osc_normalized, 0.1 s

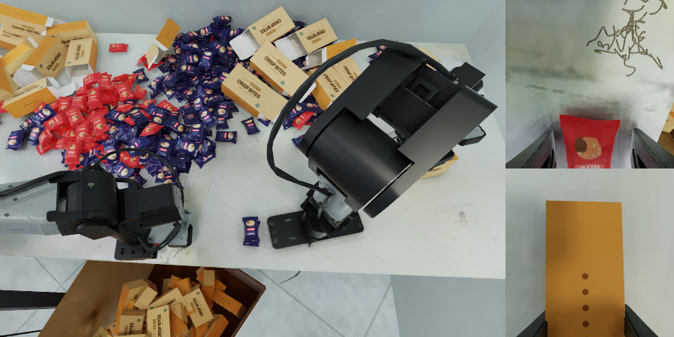R 88 -667 59, -9 -48 -87, -99 -2 11, 40. L 35 -51 15, 0 2 -100, -99 13 0, 51. Camera -121 -246 599, 43 -7 -90, -18 -98 -1

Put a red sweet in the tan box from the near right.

[0.000, 0.000, 0.000, 0.000, 0.000, 0.000, 0.21, 0.000, 0.000, 0.000, 0.000, 0.000, 0.000, -0.02]
